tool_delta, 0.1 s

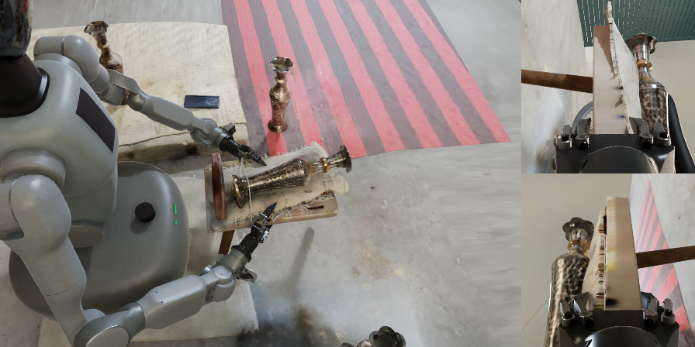R 49 1085 583, 57 -2 82, 6 100 -1, 73. L 15 1094 757, 77 -2 -64, -5 -100 -3, 58. Camera 1383, 0 83 56, 100 0 0

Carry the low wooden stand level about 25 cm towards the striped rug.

R478464536508499500460 L534529486492501501460
